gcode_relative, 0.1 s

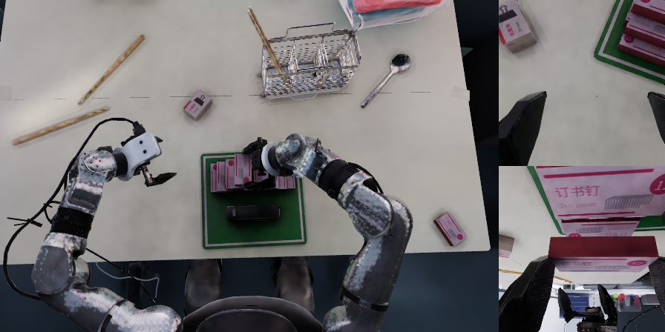R 308 8 90, -3 59 -81, -100 0 3, 68. L 333 180 88, 29 -64 -71, -91 -41 0, 78. Camera 149 7 863, 21 -1 -98, -1 -100 1

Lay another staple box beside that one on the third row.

T1 G91 G1 X-1.4 Y1.4 Z-3.7 A-0.4 B-0.6 C0.0 S55.6
T2 G91 G1 X0.0 Y0.0 Z0.0 A0.0 B0.0 C0.0 S79.1
